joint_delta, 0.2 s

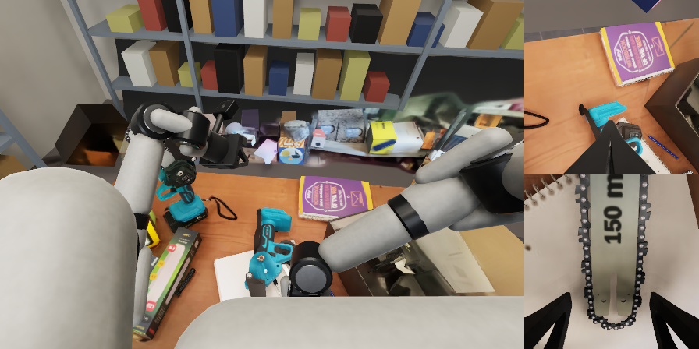R joints -56 14 -112 -100 -101 -48 -31, 207 -7 29, 0 1 -100, -98 20 0, 63. L joints -6 21 2 -124 74 88 19, 509 100 258, 38 -56 -73, -43 -81 40, 0. Torso joints 679. Base. Camera 62 62 672, 70 0 -72, 0 -100 0

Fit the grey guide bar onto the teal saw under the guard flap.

R509495507503501492495502 B500500500
